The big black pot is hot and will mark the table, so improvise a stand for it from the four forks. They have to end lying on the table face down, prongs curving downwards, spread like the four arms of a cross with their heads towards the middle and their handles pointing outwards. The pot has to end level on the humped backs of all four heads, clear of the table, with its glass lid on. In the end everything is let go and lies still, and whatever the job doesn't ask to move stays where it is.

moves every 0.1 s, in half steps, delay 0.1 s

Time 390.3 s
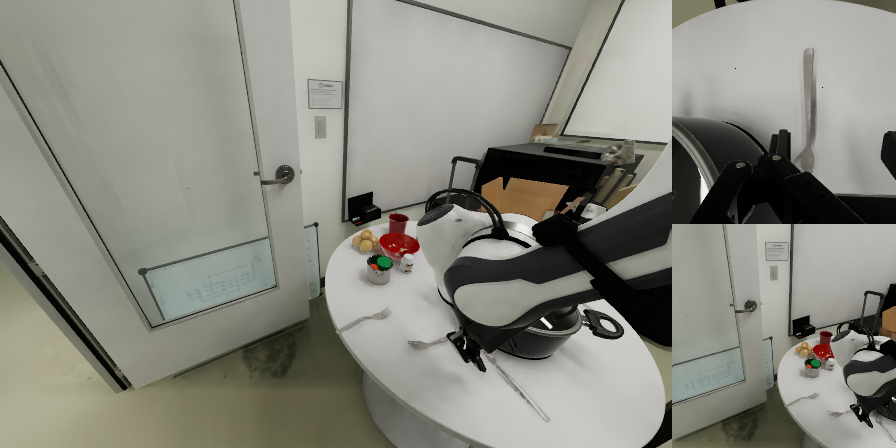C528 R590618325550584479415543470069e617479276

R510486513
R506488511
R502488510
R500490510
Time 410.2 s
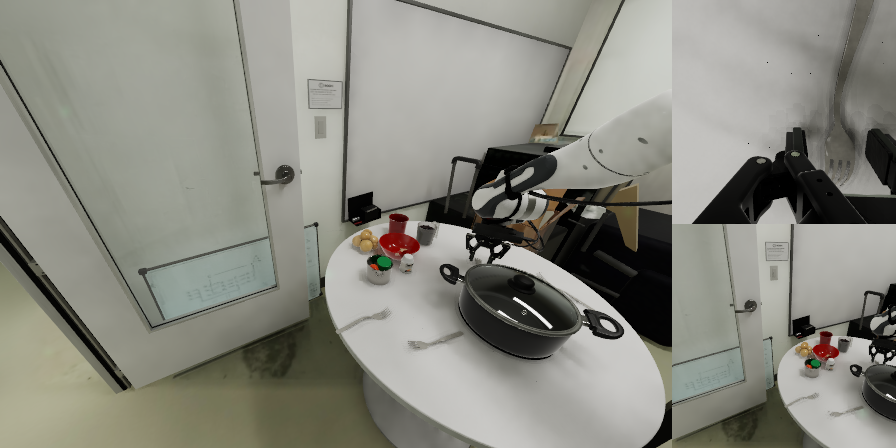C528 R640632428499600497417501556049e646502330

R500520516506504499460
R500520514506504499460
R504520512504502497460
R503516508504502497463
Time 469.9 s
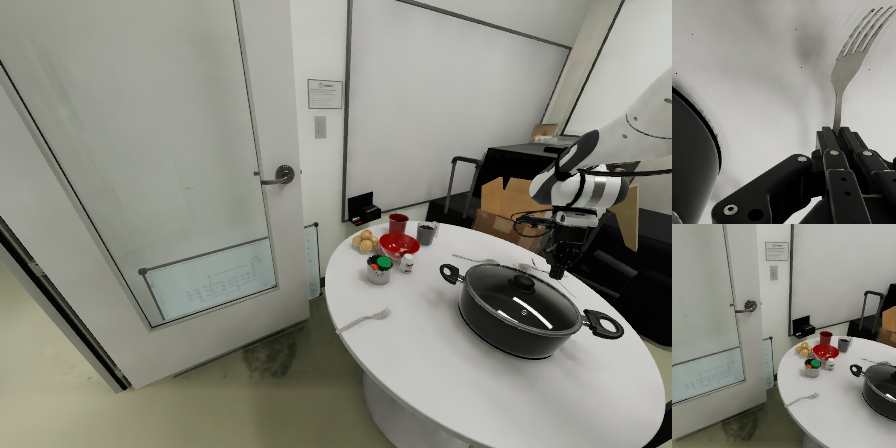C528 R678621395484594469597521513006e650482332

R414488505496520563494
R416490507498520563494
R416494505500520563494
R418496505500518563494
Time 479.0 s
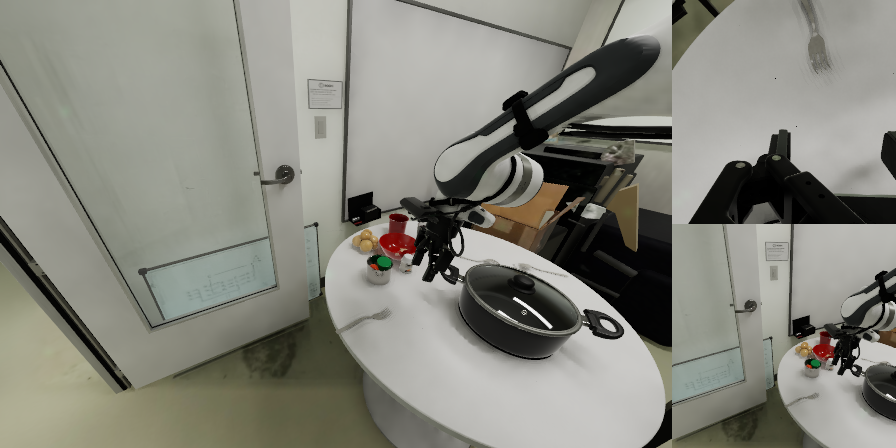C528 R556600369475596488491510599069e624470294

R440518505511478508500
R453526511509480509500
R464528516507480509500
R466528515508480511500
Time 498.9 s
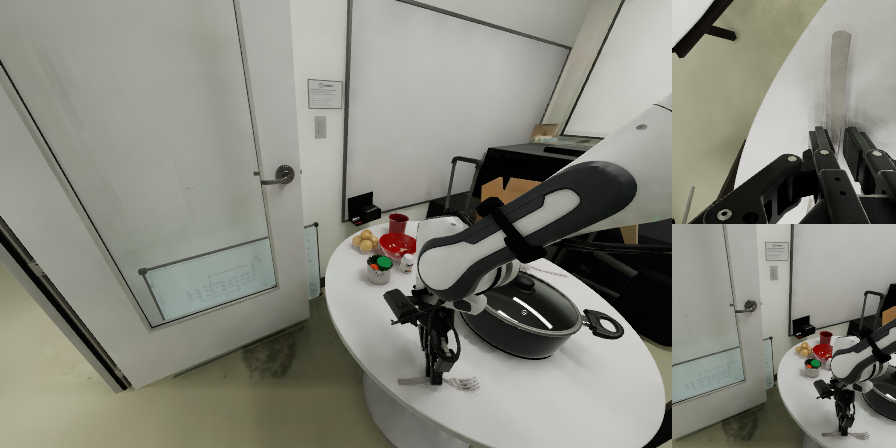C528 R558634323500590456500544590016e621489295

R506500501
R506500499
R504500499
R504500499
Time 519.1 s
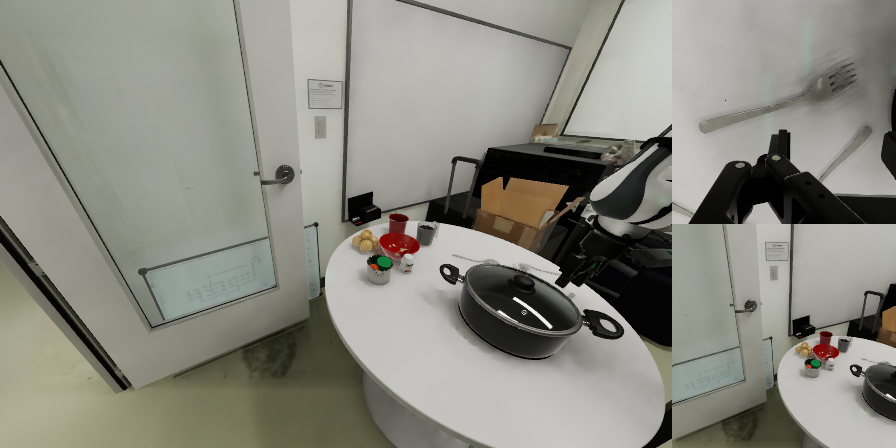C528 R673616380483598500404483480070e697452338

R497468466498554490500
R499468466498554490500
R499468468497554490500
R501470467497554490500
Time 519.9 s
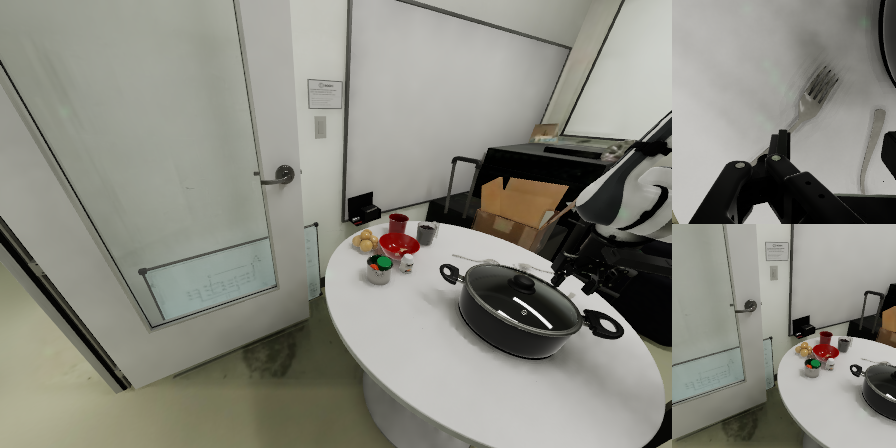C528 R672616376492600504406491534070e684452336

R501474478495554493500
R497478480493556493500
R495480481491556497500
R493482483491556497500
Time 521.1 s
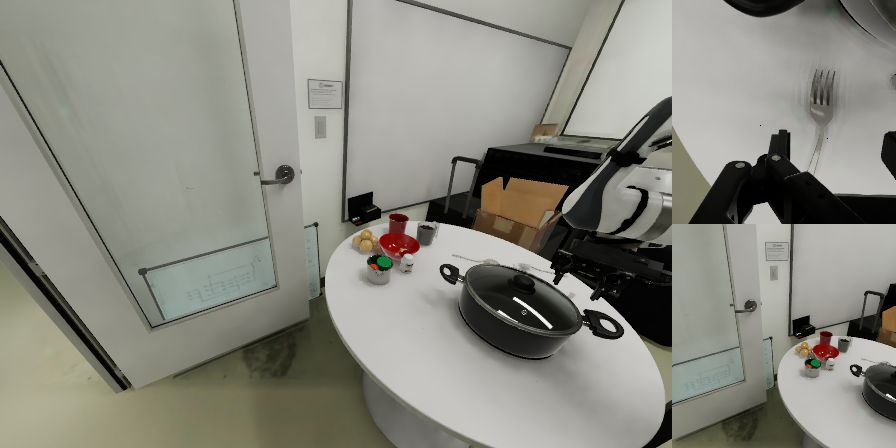C528 R673616374501600501435500576070e665452330

R494486489
R495486493
R497486492
R499490492
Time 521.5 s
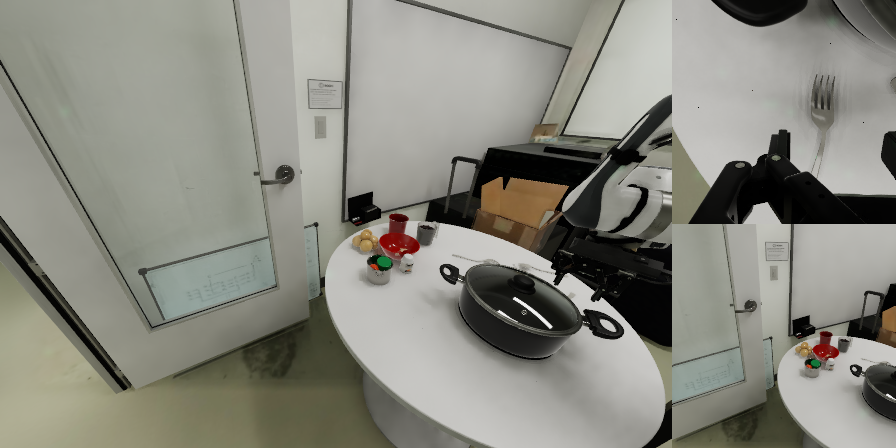C528 R672615374500600500437500577070e665451329

R501494494
R501498496
hold
hold
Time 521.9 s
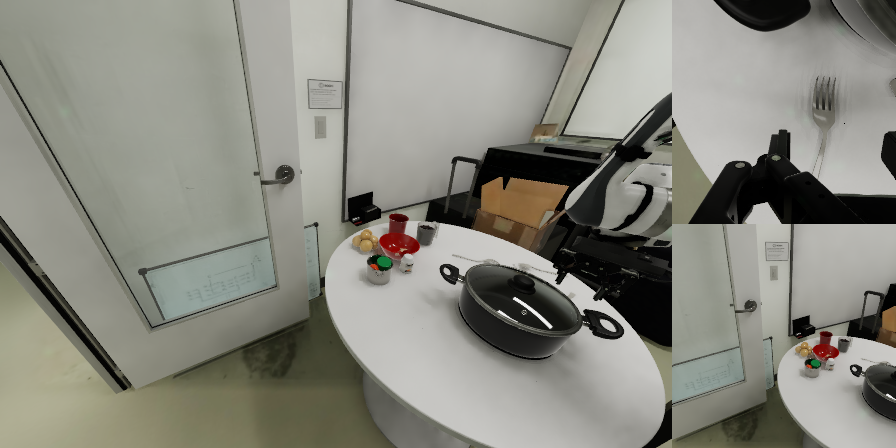C528 R672614373500600500437500577070e665450329

hold
hold
hold
hold
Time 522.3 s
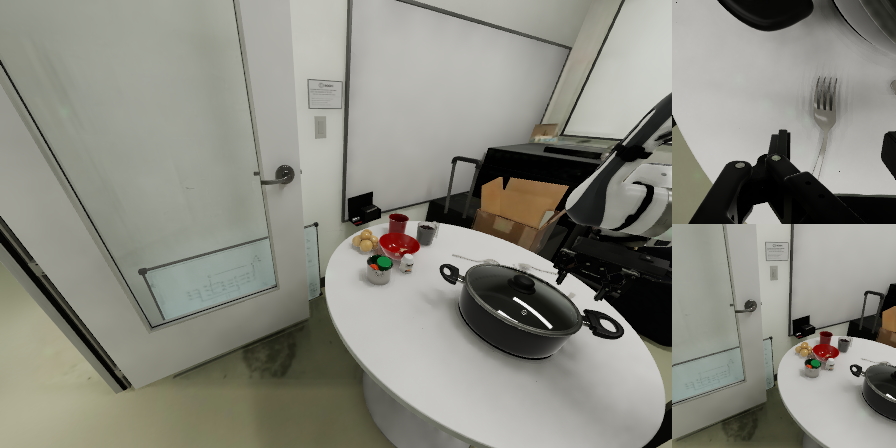C528 R672614373500600500436500577070e665450329

hold
R501530508500500500480
R504558514500502500480
R504584516500502500483
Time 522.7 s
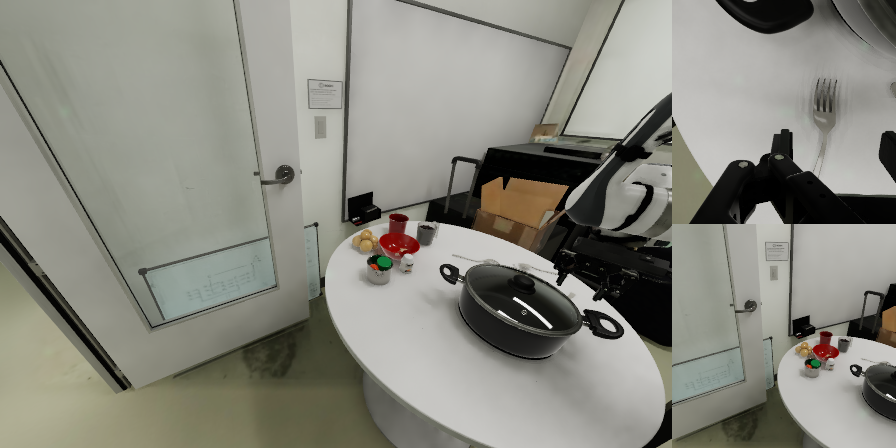C528 R671615372499600499436500577057e666452330

R509604517502502498493
R513602518
R513594516503502495500
R511574517503502495500
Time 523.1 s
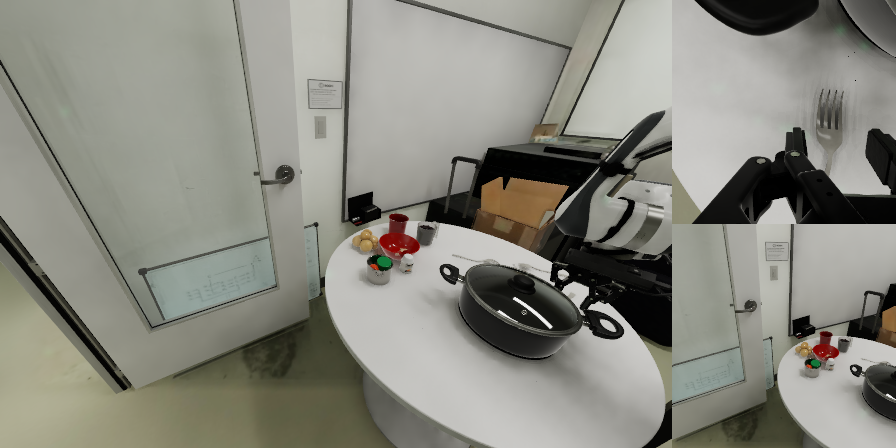C528 R672627372498600498436500577049e668460336

R507556517505500495500
R507538517505500495500
R504526516505500495500
R506518515505502495500
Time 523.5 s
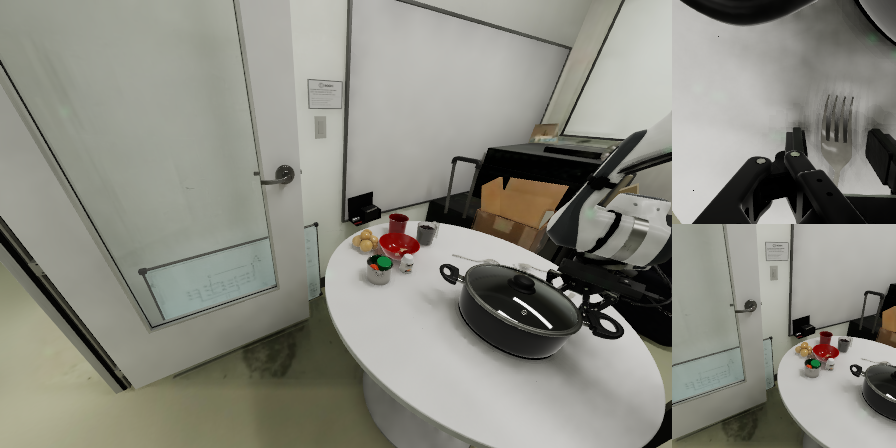C528 R672632373498600498436500577049e669466338

R508516513505502495500
R508514511505502495460
R509516509505500495460
R507514507503500495460
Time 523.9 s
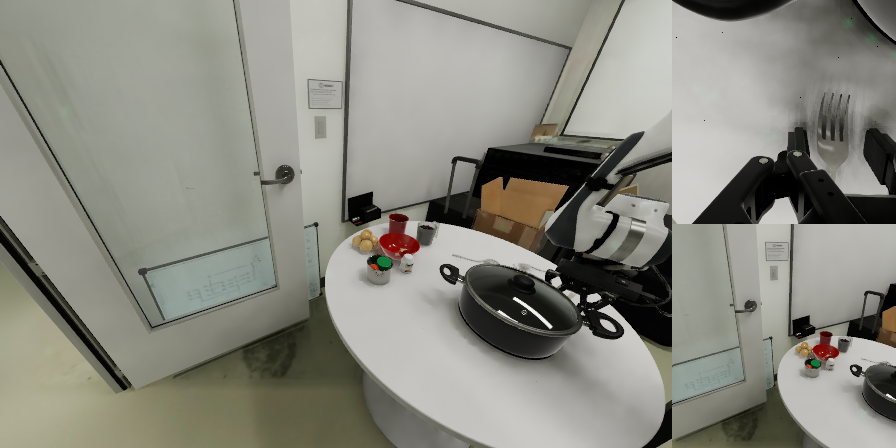C528 R672633374499600499436500577037e669467339

R507512505502500498463
R505506505500500500472
R502502502500500500476
R502492502500500500476
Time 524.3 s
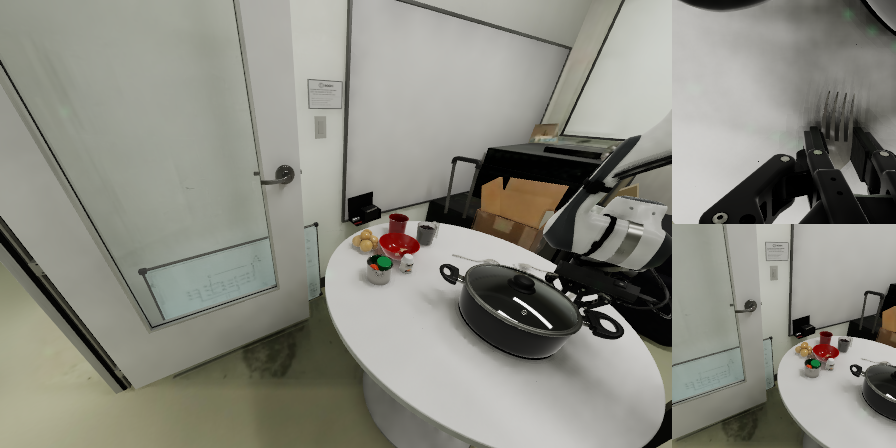C528 R672633374500600500436500577024e669468339

R502480500500500500476
R503454506500498500490
R502428512500494500490
R501418534498486500490
R495416549496480501490
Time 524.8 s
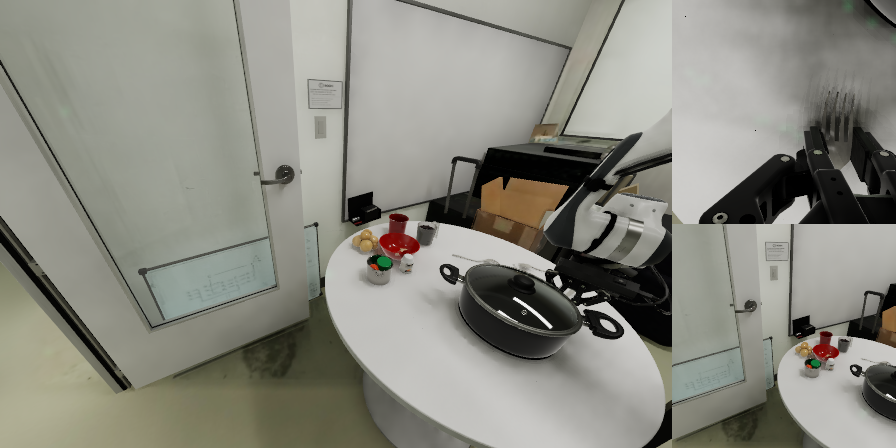C528 R673631377501600502435499576024e668466338

R493430562494478501490
R492446568494478501490
R493462572494478501490
R495474576494480501490
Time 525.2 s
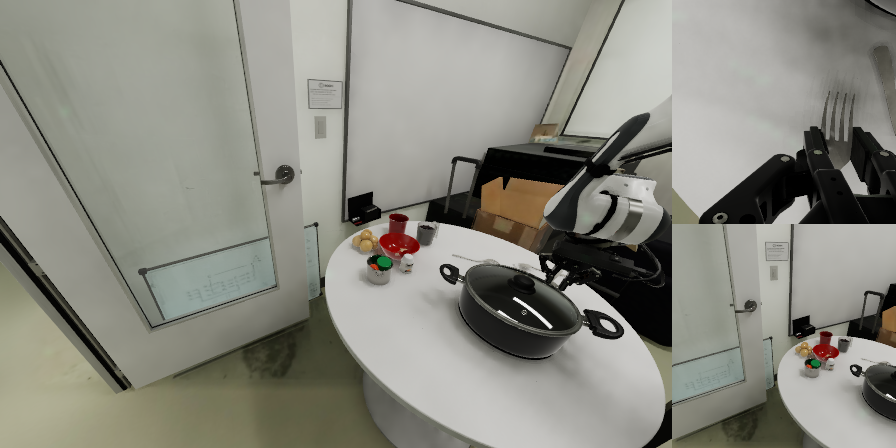C528 R672622390500600503425498566024e664462334

R496482582492480501490
R499490583492478499490
R499496587494478499490
R499500587493478497490
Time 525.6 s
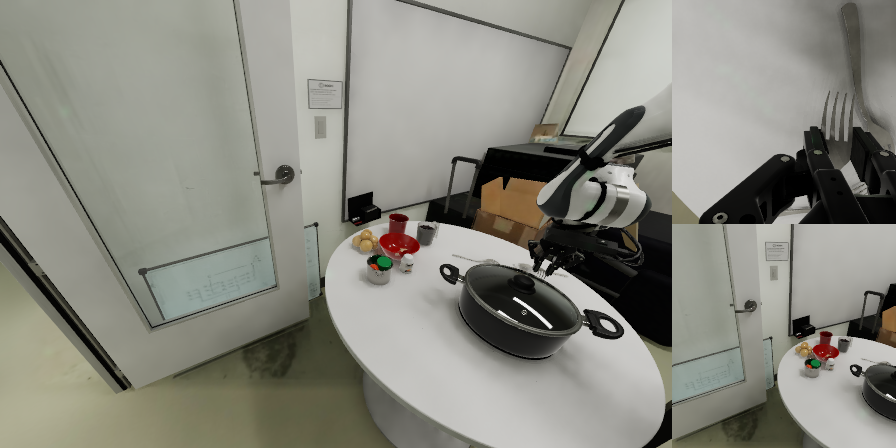C528 R672619404499600503417497556024e664464335

R499504587493476497490
R500506589493476497490
R502506593493474497490
R504506592493474497490
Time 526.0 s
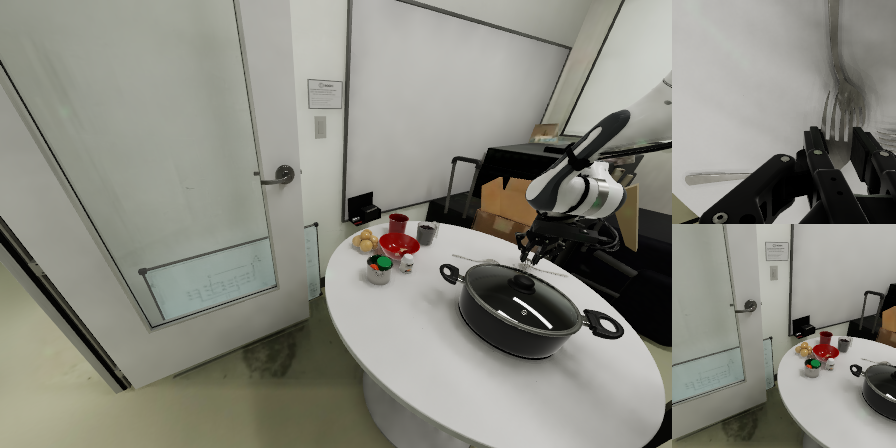C528 R671620417499600503412498547024e665470338

R505508588493474497490
R507510584493476497490
R506512576493478497490
R505514570493478497490
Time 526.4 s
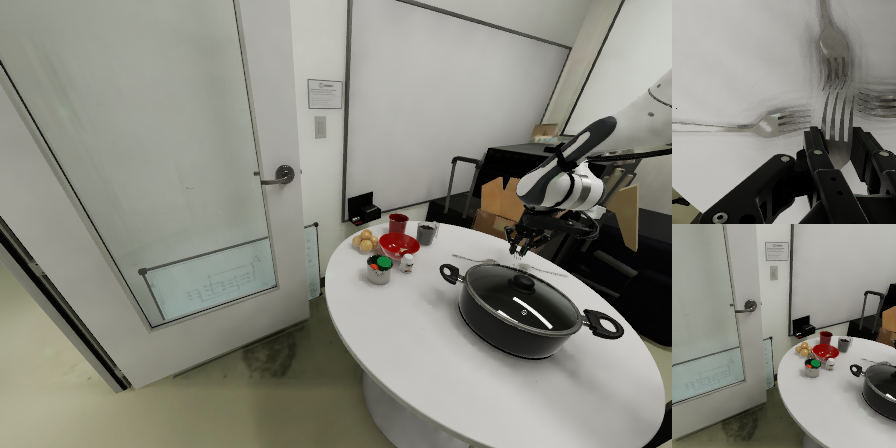C528 R671621430498600503407497536024e668478341

R504516564493480495490
R503518558493482495490
R503520548493484495490
R504524540495486495490
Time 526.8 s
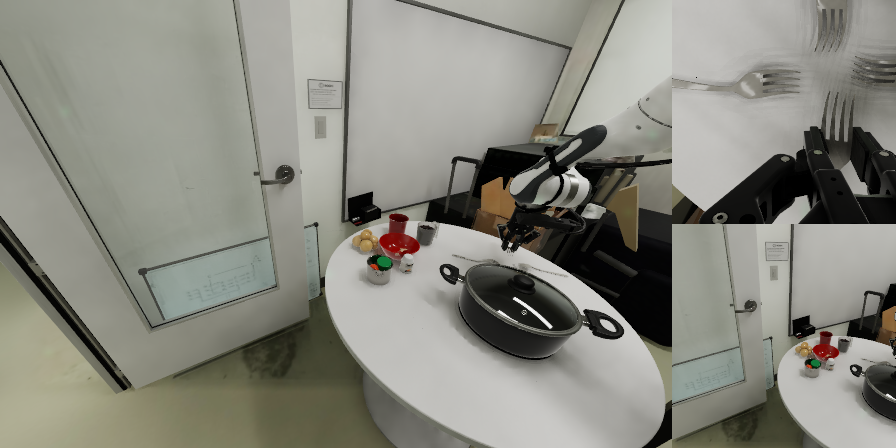C528 R671623439497600502404496529024e671487344

R505526534495488493490
R504524528495488493490
R505516519493490493490
R504514512493492493490
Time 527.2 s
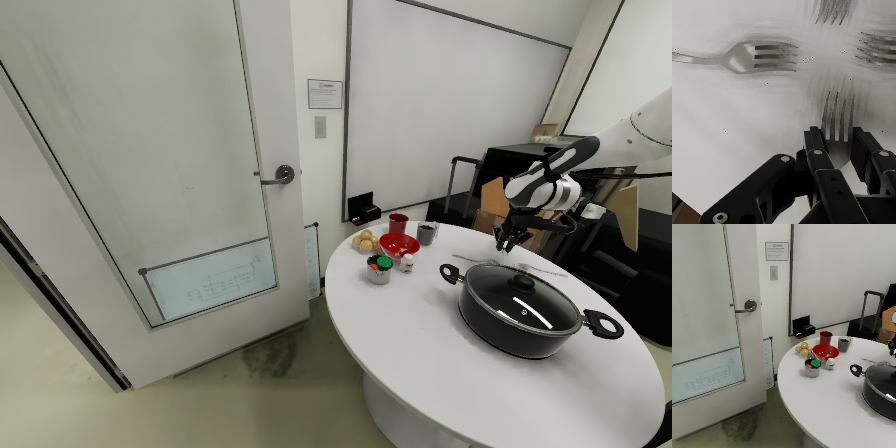C528 R671627443497600502403497525024e673495344

R505512507493494493490
R507510503493496493490
R506512501495498493490
R508512499495498493490
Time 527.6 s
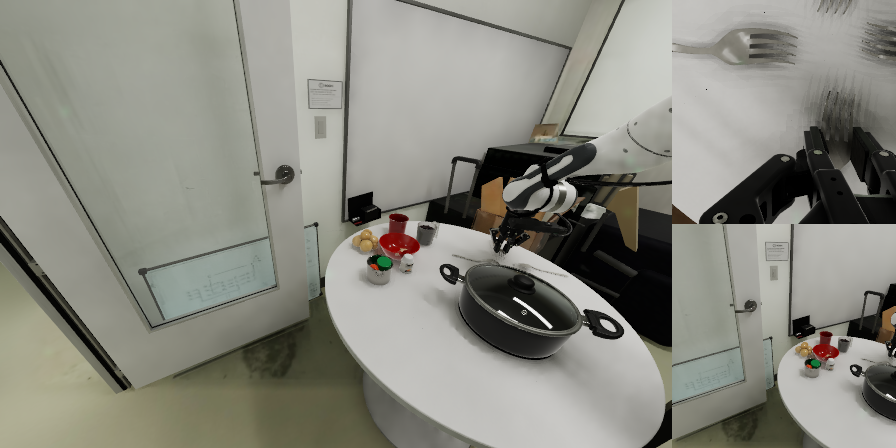C528 R671631445497600502403496523024e675500345

R508508497493498493490
R506502497493498493490
R506496497493500493490
R506492497493500493490
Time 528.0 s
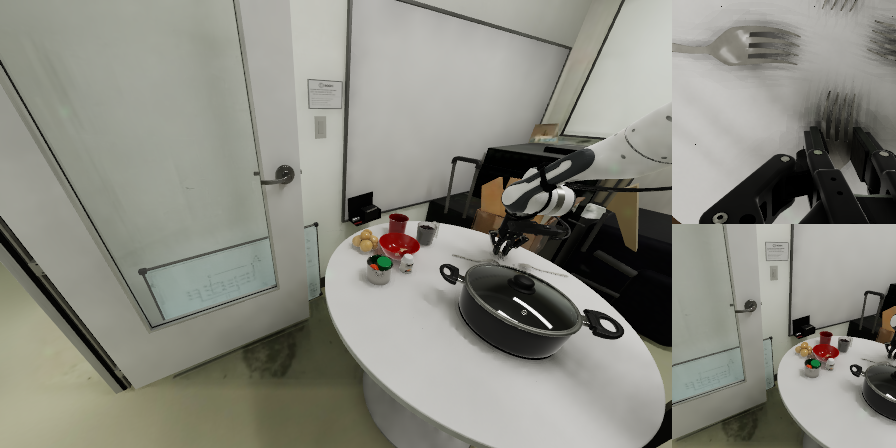C528 R671633445497600502403496522024e676503344

R505492495493500493490
R505490495493500493490
R505492495495502495490
R504494497
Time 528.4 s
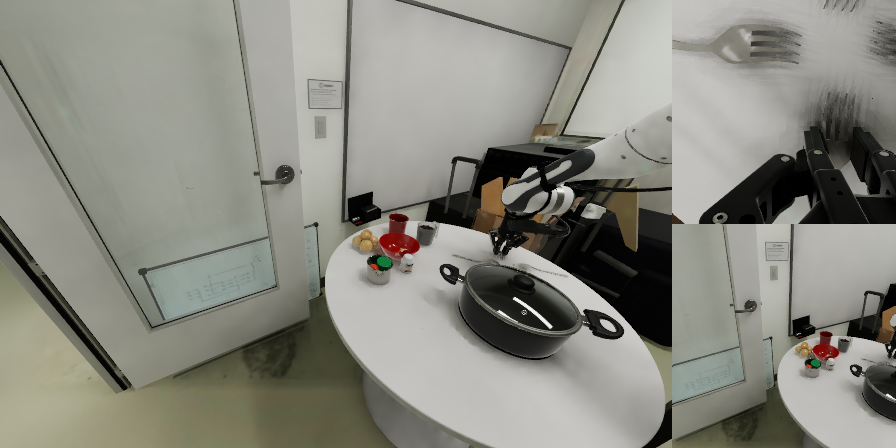C528 R671633445498600501402498522024e676503344

R504496497
R501498496
hold
hold
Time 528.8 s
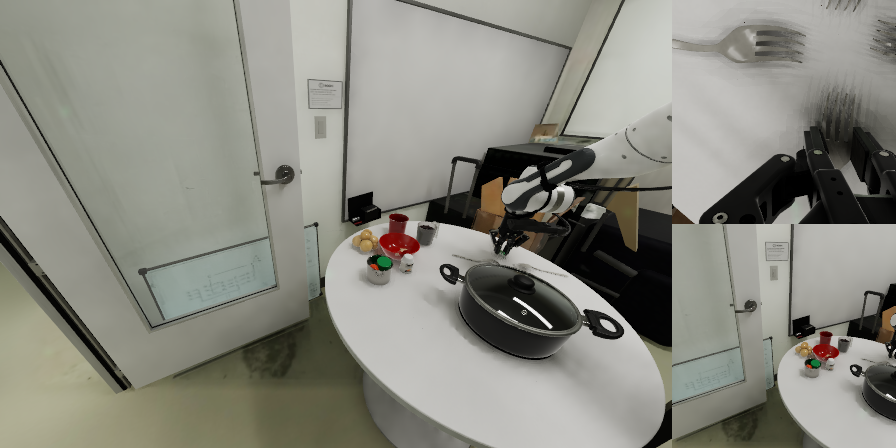C528 R672632445499600500403499523024e676503344

hold
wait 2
R502506498
R502510498
R500510500500500500518
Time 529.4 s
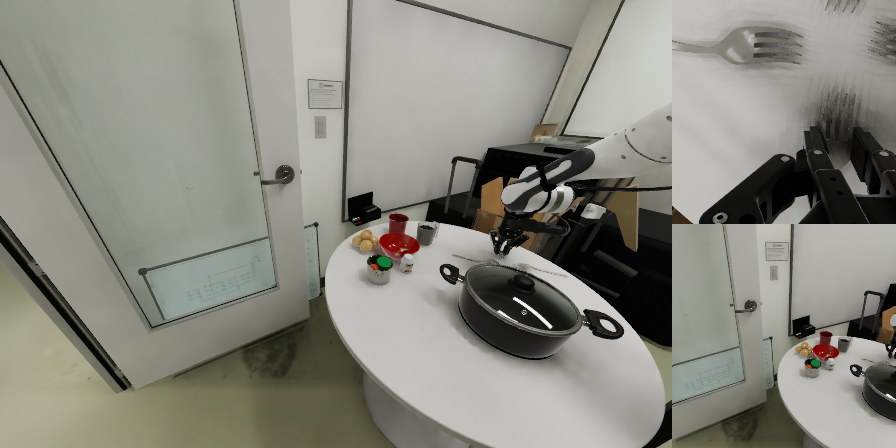C528 R671632445499600499403500523024e676503344

R500510500500500500518
R498504502500500500518
R499500504502500500511
R499480506
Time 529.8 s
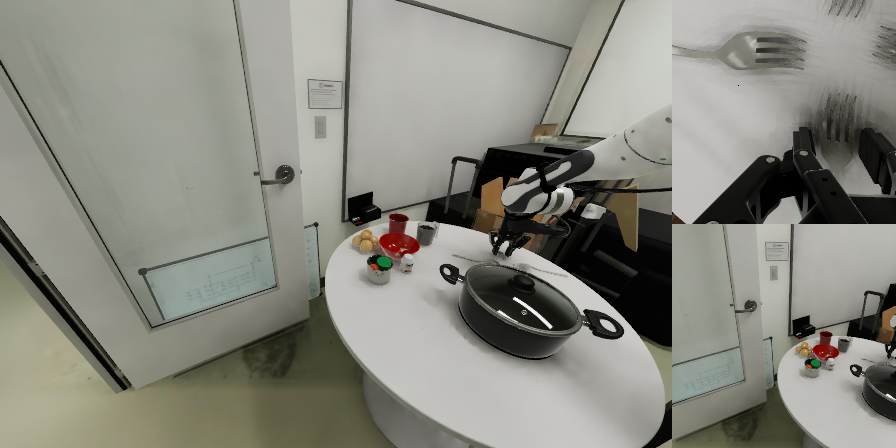C528 R672633444500600499403500523042e675503344

R499462506
R491444493
R482430476500498502500
R470428452500492502532
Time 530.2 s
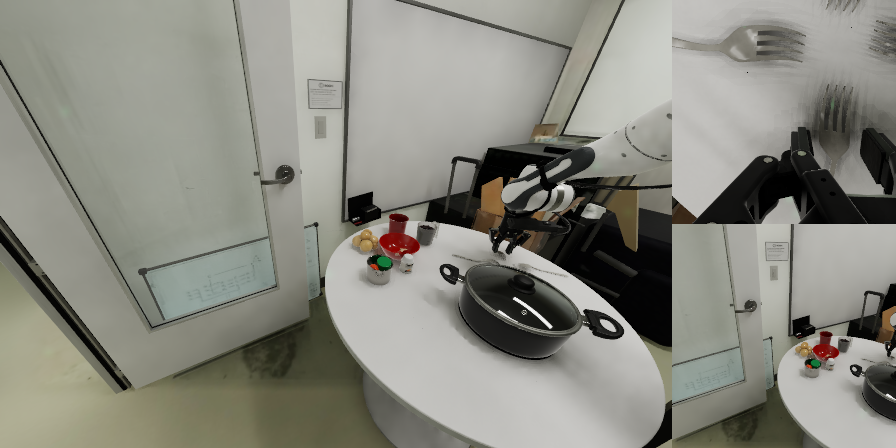C528 R671629444500600499403500523042e674499344

R462430435500486502532
R457438420500482502530
R454442410500480502521
R453446406501480504511
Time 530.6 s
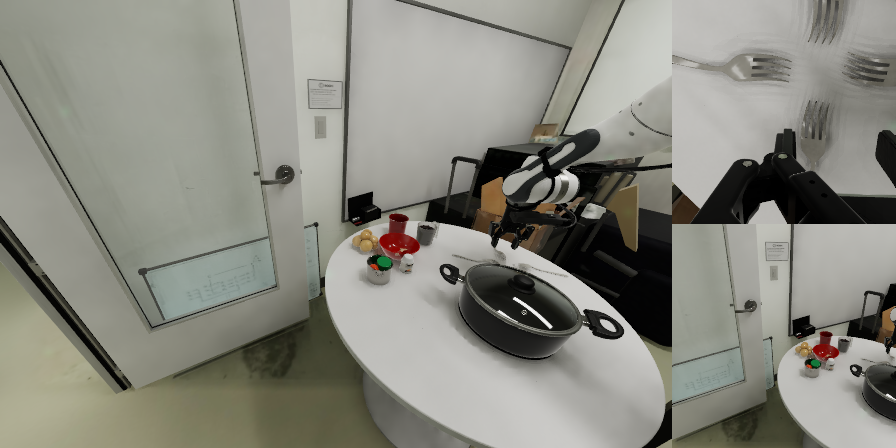C528 R666621437502600499402502517072e668486342

R451446404501480506500
R451446404503478506500
R451446406503478506500
R451446406503478506500
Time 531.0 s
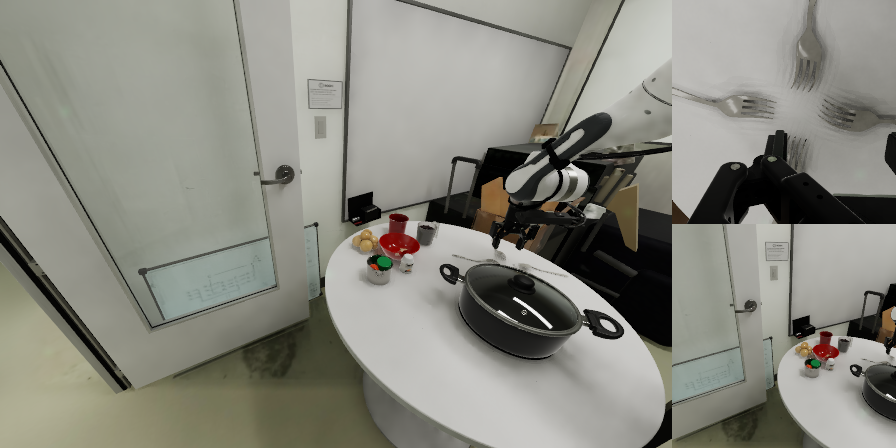C528 R659616426502600498400503509074e663474338

R451446408503478506500
R452446410503478506500
R452444412503478506500
R452444412503476506500
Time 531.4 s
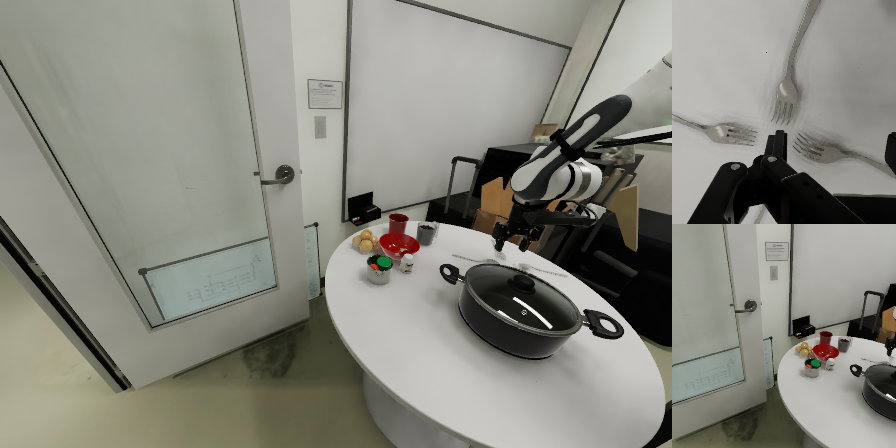C528 R653610414502600498400502501074e659464333

R452446414503476506500
R452446414505476505500
R455446416505476503500
R455446416505476503500
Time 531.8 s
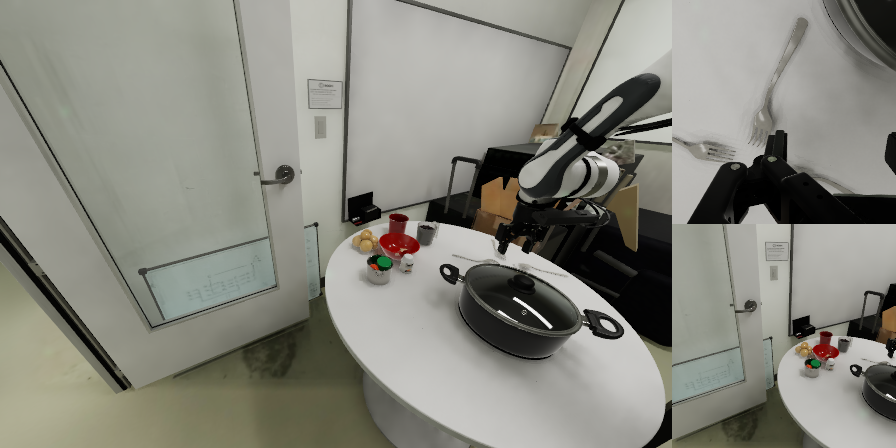C528 R646605403502600497400501492074e657455327

R455446416505476503500
R453446416505476505500
R455446418505476505500
R455446420505476505500
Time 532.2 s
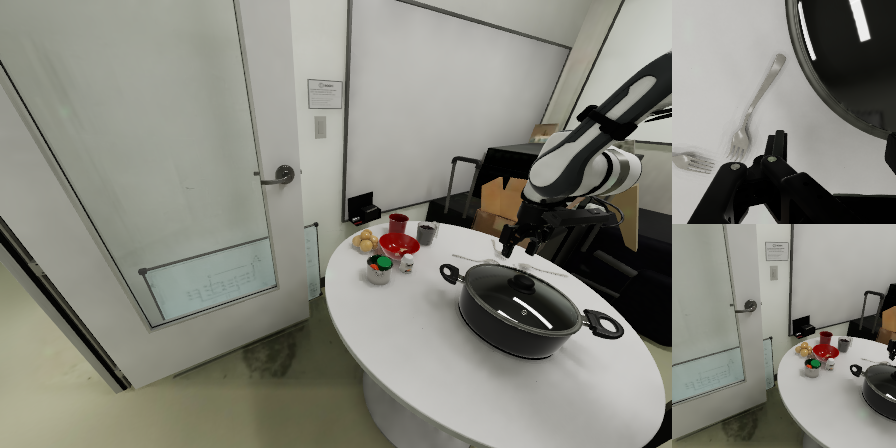C528 R639599391502600497401501484074e656447320

R455446420505476505500
R455446420505476505500
R455448420507476503500
R458450426507478503500
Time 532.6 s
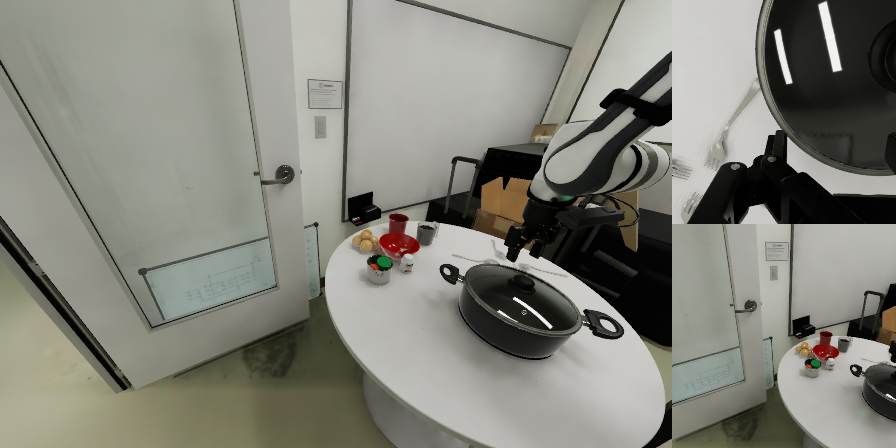C528 R632594380502600497403501475074e655440313

R462454435507480503500
R469458446505484503500
R483466466505490503500
R488470476507492503500
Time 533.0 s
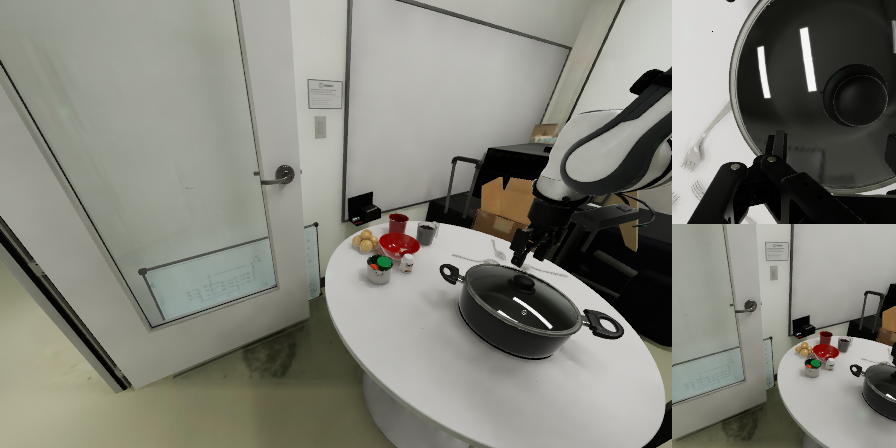C528 R627590371502600497406500467074e655435307

R489474479507492503500
R487476480507492503500
R485476482507494503500
R485476484507494503500
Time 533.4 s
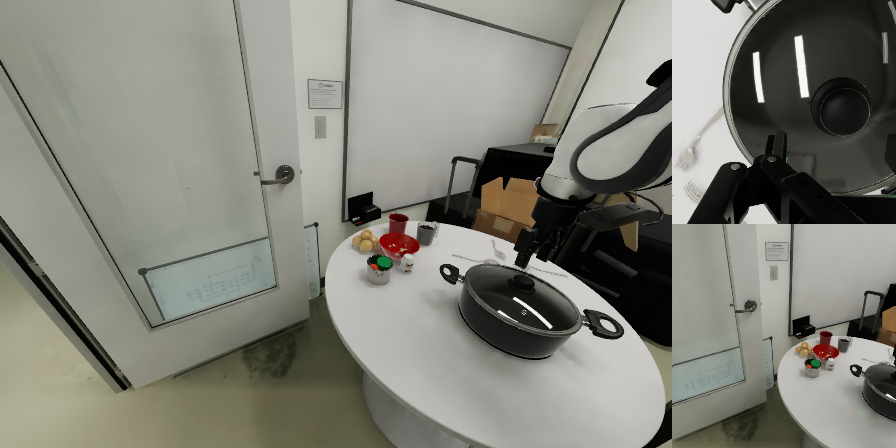C528 R625588368502600497407500464074e656433305

R486478486507494503500
R488478486507494503500
R488478488507494503500
R491480493507496503500
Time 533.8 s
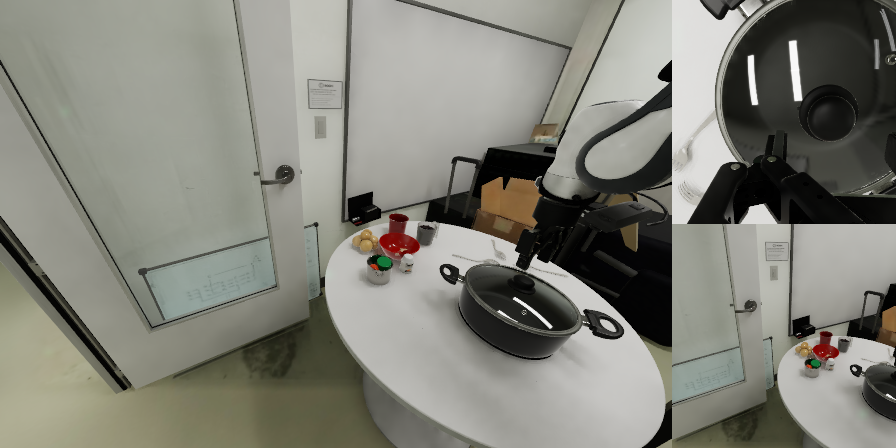C528 R624587365502600497407500463074e656432303

R493482497507496503500
R496484501507498503500
R498486502507498503500
R496486503507498503500
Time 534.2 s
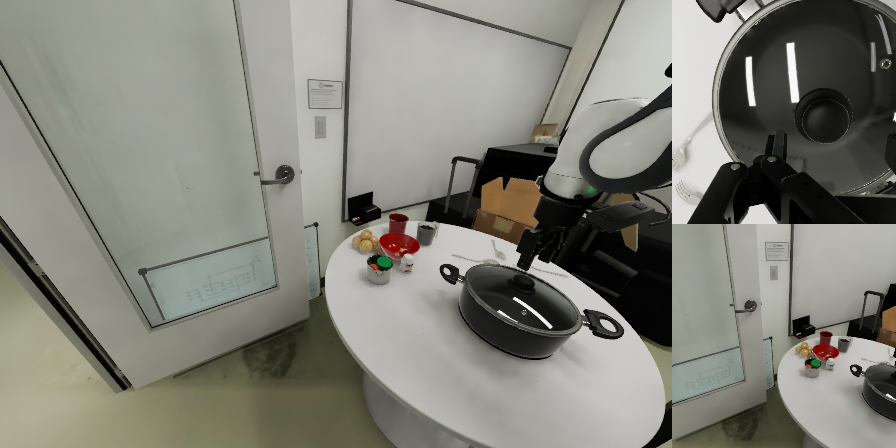C528 R624586364502600497407500462074e656432303

R496486503507498503500
R496488501505498503500
R498490498
R498494498
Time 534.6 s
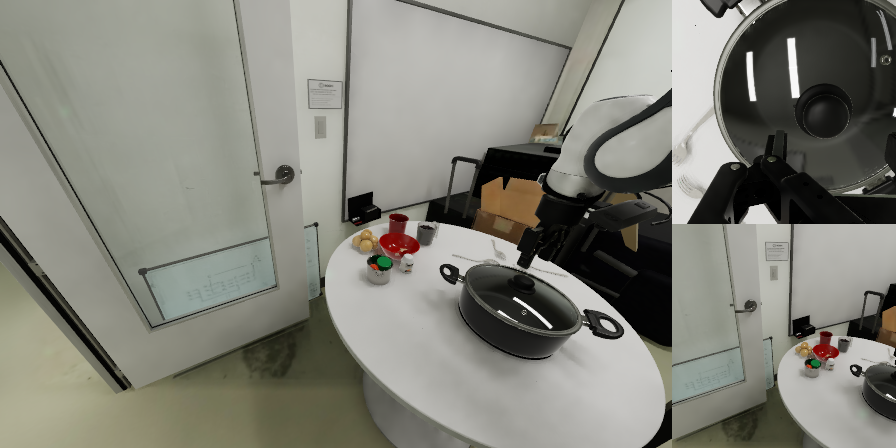C528 R623585365501600499408500462074e657431302

hold
hold
R498504500
R498504500
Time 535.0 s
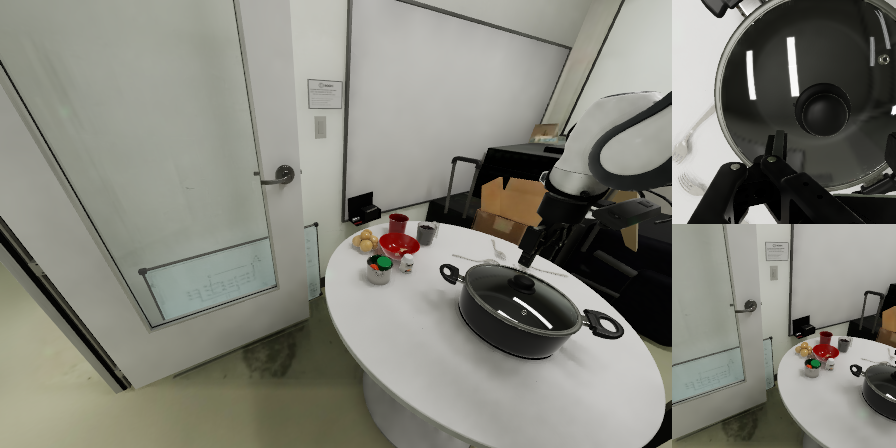C528 R623584364500600500408500462074e657430301

R498504500
R498504502
R500504502
R501504504
R501504504
R501534504
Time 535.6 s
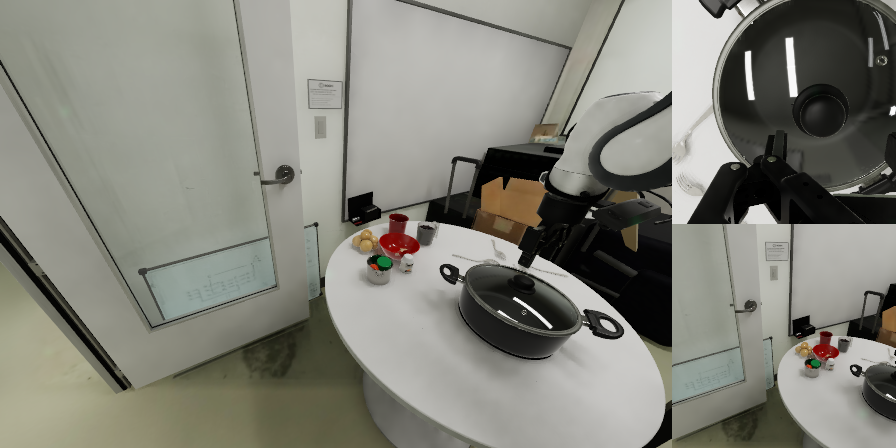C528 R623584364500600499408500461074e657431302

R501564504
R501570504
R499580506
R495578509
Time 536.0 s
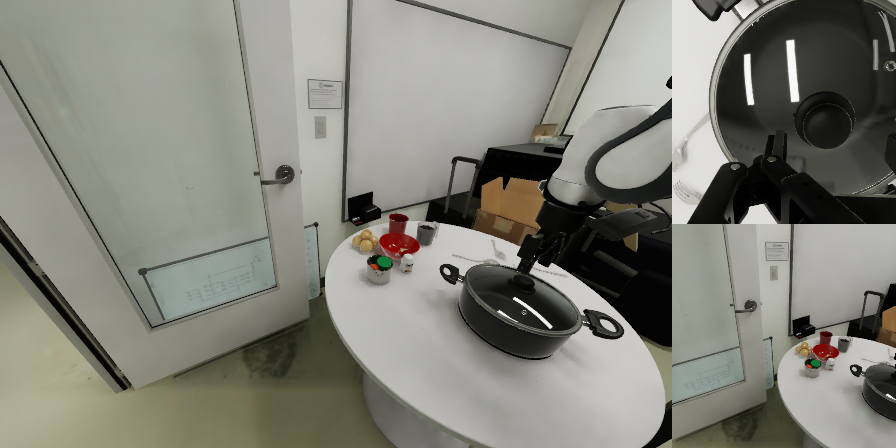C528 R624590364500600500408500462074e656433305

R492562511
R492544511
R492526511
R492514511
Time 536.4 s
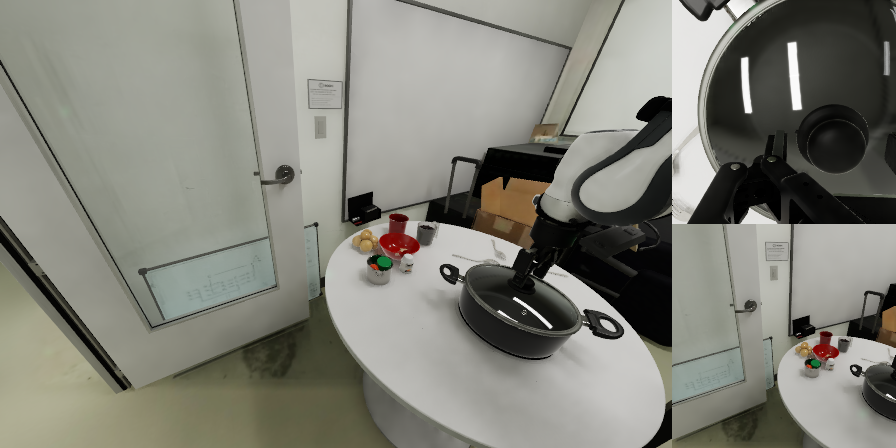C528 R624599364501600499408501462074e653439309

R491508509
R493506507
R493506507500498502460
R495506507500498502460
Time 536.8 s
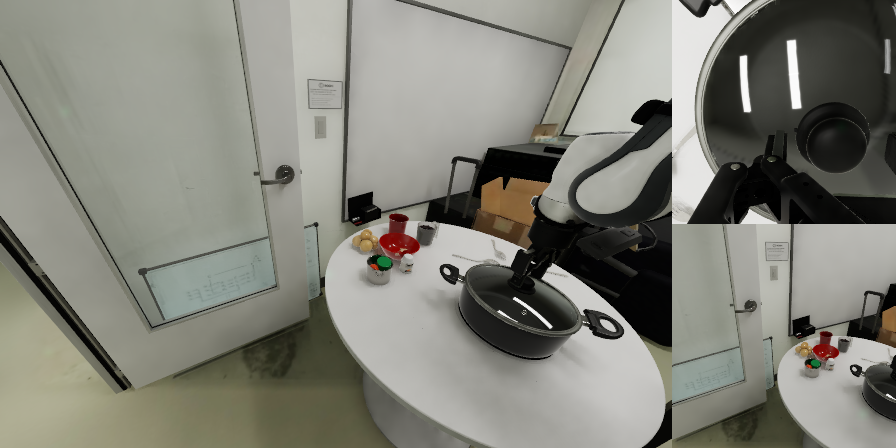C528 R624599364500600500408500462071e652440310

R495506507500500502460
R497506505500500500460
R498504502500500500460
R500504500500500500460
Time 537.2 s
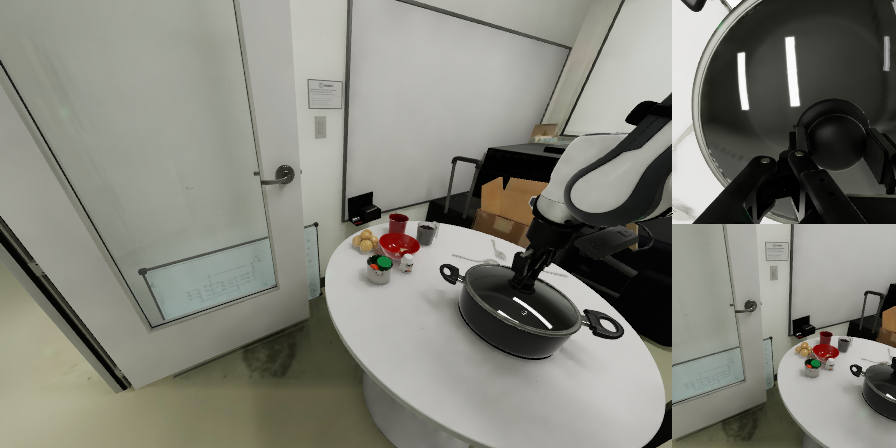C528 R623599365500600500408500461045e652440310

R500488500500500500460
R500472500500500500460
R498444500
R498416500
R493390497
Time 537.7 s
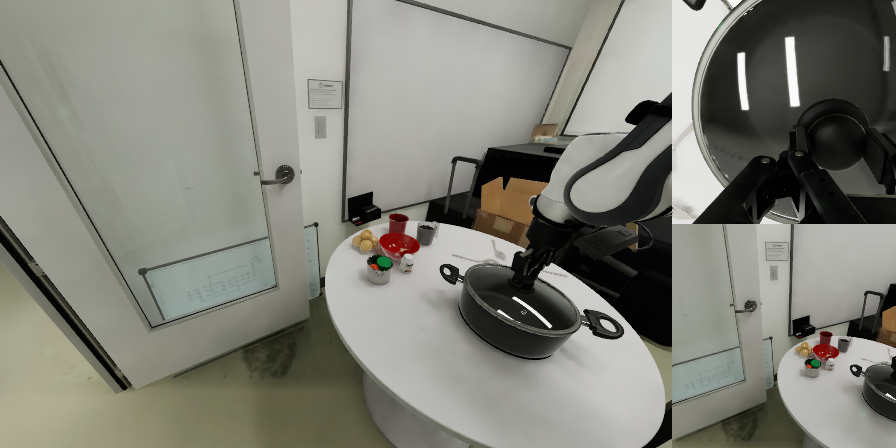C528 R623598366500600501408500461045e653439309

R490372487
R476370475
R466376465
R451396457496504499490
